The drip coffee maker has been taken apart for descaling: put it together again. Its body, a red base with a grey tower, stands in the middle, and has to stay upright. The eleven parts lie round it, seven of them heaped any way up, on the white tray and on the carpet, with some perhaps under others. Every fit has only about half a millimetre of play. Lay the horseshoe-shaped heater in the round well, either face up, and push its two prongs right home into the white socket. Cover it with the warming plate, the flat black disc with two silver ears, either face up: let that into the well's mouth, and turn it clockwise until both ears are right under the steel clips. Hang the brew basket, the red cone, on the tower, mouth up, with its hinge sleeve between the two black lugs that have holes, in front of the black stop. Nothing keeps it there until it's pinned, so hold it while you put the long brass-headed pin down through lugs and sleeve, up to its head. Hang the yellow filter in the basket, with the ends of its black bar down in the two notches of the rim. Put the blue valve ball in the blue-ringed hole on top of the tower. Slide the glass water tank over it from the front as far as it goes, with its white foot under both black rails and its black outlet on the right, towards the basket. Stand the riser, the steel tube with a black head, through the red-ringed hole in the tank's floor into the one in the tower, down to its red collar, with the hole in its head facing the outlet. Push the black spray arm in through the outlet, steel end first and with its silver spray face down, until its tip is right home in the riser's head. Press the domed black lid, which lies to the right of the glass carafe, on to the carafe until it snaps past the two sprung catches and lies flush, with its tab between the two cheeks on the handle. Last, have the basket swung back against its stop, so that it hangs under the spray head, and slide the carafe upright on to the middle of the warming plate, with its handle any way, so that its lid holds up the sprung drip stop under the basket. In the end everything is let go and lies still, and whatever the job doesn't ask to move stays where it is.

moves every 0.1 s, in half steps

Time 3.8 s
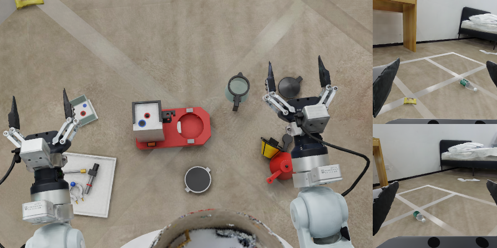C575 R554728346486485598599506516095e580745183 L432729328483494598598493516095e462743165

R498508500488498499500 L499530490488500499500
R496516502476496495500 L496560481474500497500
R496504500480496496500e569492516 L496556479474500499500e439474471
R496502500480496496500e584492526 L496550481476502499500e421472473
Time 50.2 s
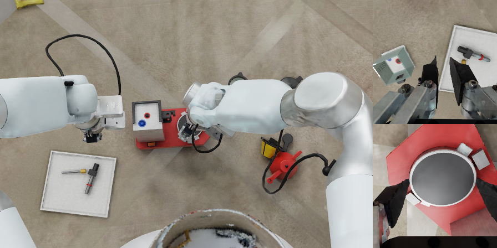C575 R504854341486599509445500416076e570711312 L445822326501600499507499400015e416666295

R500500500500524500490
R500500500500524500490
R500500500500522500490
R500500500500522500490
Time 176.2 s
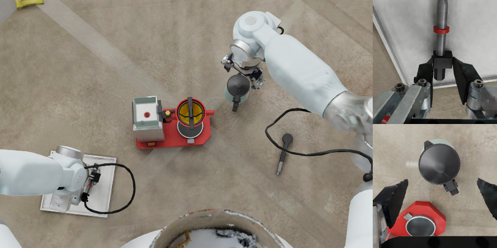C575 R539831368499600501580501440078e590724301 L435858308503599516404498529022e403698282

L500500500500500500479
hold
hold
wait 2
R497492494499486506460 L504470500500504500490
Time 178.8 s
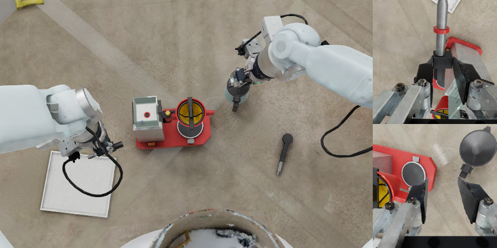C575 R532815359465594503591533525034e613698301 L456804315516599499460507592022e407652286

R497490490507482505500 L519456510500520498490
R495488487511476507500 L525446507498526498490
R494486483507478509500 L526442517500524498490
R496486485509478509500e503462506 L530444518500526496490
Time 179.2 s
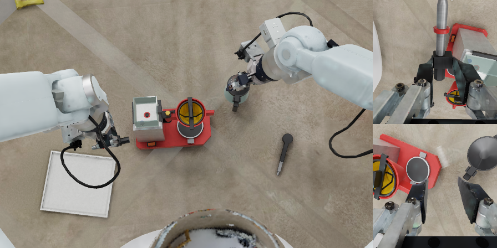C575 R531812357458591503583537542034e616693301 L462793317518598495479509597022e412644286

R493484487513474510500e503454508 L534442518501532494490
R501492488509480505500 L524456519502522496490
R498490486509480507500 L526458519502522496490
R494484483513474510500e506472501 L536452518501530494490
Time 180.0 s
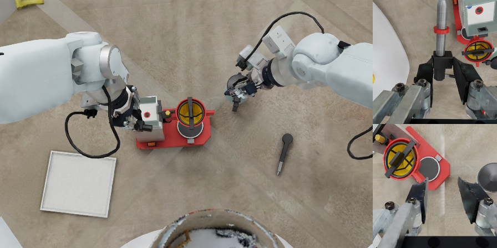C575 R529806353447585504561534572034e618683301 L477777321523596487516509598022e419635287

R497492488509484507500 L539478527503520494490
R495490489513480508500 L551482526503524494490
R497490488511482507500 L553484528503522494490
R496488485513480508500 L553492526503524492490e518526522
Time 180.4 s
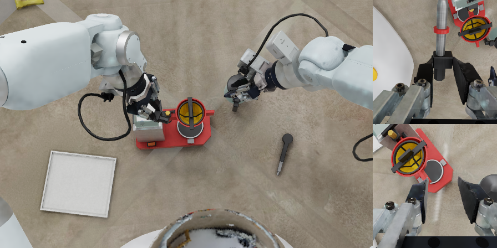C575 R528803352441581505547530583034e620682300 L487773326526595484535506594022e426636291

R496486485517476508500 L559498531503528490490e517538528
R498488486511482507500 L550498524501522492490
R496486485511482507500 L549498528503522492490
R494482483517478508500 L559500531503528490490
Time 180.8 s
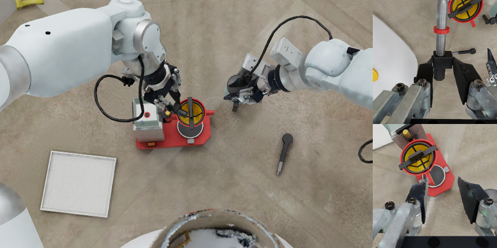C575 R526800349436576505532522592034e622681298 L499772331528594480553503585022e430642295

R496486485513484508500 L546500523503520492490e508540519
R496486483515482508500 L516500516502506498490e483532506
R494484483521476510500 L501498506
R494482481523474511500
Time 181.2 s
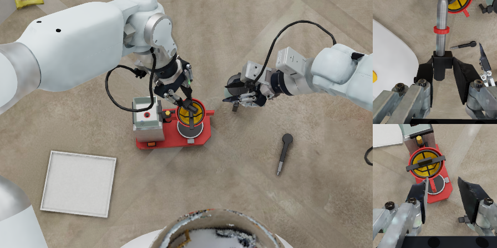C575 R525796347430572505519511598034e624680296 L503772333529593479558501582022e430647298

R496484483525476511500
R494486483525476511500 Le482514498
R496488483525478511500 Le480518498
R494484481527478511500e518512480
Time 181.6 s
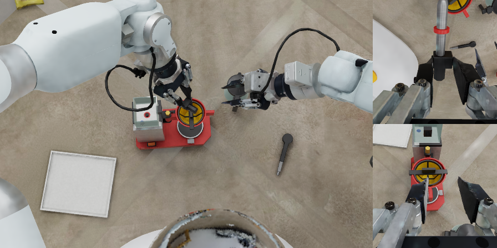C575 R523792344423563505498489599034e627681293 L503772333529593479558501582022e428649297

R494482479527478509500e519510478
R490476481527480511500
R488474482529480511500
R492480481529480511500 Le482518498
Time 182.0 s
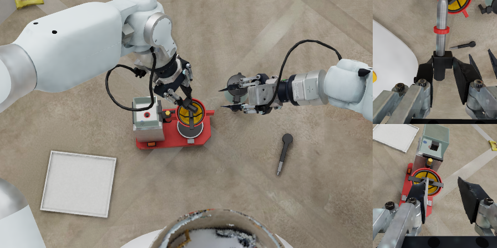C575 R521786341417556506485467593034e630682290 L503772333529593479558501582022e428650297

R494482483529482511500 Le480520498
R496486485529484509500
R494486485529482511500
R492482485529482511500e515526478
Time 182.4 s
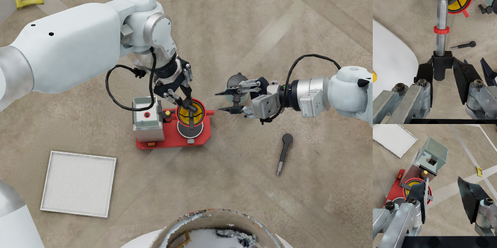C575 R519782338412547506476445580034e632684287 L503772333529593479558501582022e426652297

R495484487531486510500e517526474
R493478487533488512500 Le486516498
R488476479531486512500 Le484516498
R490476481531486512500
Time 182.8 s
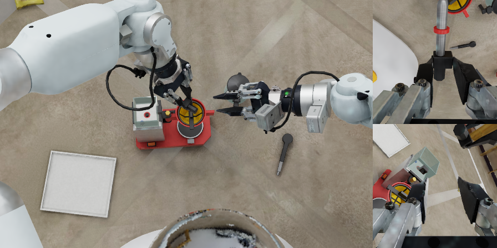C575 R518777335408538507474425561034e635687283 L503772333529593479558501582022e425653297

R492478485533488512500
R494482485533490510500
R494484485531490510500
R493484487527492509500
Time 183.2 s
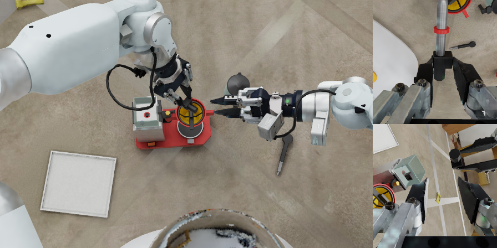C575 R516773332404529507476411538034e636690280 L503772333529593479558501582022e424654297

R495488489523494509500
R497490492519496506500 Le488514499
R499494494512498503500 Le488514499
R497492494516496504500
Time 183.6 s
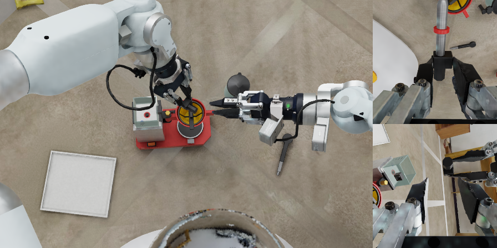C575 R516770330403523508479405525034e637691279 L503772333529593479558501582022e423655297

R495492491521494506500
R495492491521496506500
R498500496514498504500
hold
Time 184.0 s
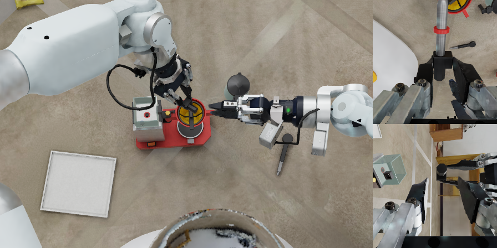C575 R515768329402518508483402513034e637692279 L503772333529593479558501582022e423655297

hold
hold
hold
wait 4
R482502502
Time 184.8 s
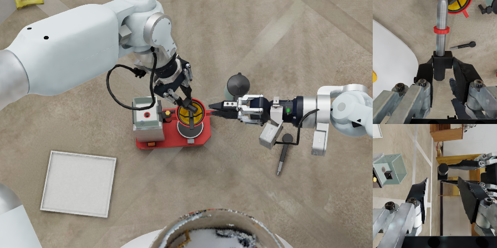C575 R514769329402519508482402513034e636693279 L503772333529593479558501582022e423655297

R468502502
R464502500
R472502499
R478502499
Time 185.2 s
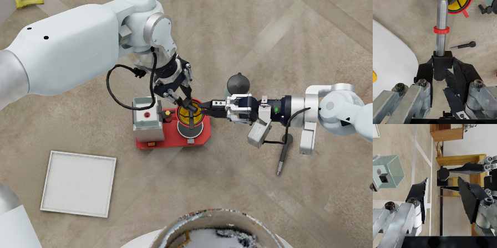C575 R509769330402519508482402512034e634694282 L503772333529593479558501582022e423655297

R486500500
R488500499
R486502500
R484502498
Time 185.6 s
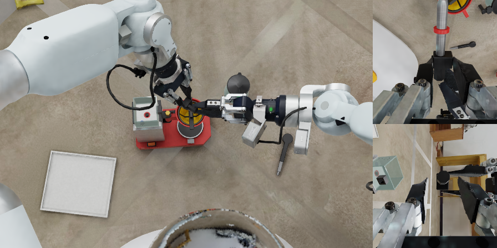C575 R506770330402518508483402512034e633695284 L503772333529593479558501582022e423655297

R486502498
R490502501
R492500501
hold
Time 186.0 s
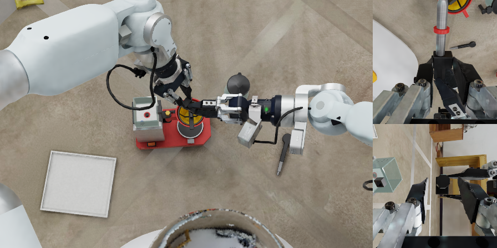C575 R504770330402518507483402512034e632696284 L503772333529593479558501582022e423655297

hold
R500502500498500500467
R500502500498500500467
R500500500500500500478
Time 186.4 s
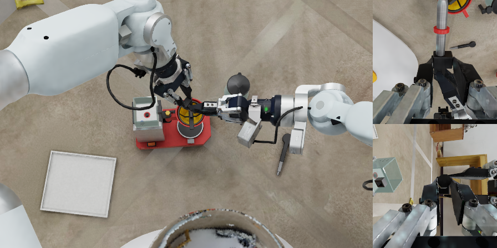C575 R504770330402519507482402513014e632696285 L503772333529593479558501582022e423655297

R500500500500500500488
R500500500500500500488
R500500500500500500488
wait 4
L500500500500500500519
L500500500500500500519
L500500500500500500516
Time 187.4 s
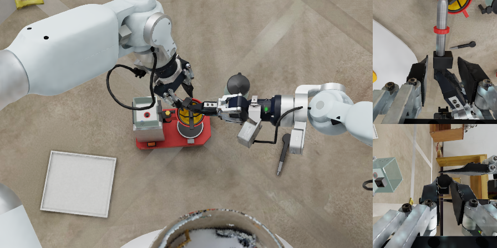C575 R504770330402519507482402513014e632696285 L503772333529593479558501582034e423655297

L500500500500500500506
hold
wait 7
L493476505
L484452512
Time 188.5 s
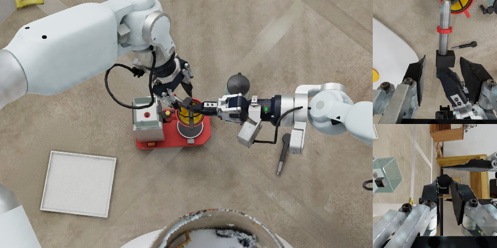C575 R504770330402519507482402513014e632696285 L502771333528593478558502582039e423655297

R490504503485502492490 L471444521501494494531
R479508506472506485490 L459452521501490490531
R473500503473504487490 L444480518497486488522
R474502499475502487490 L438500513496482483507
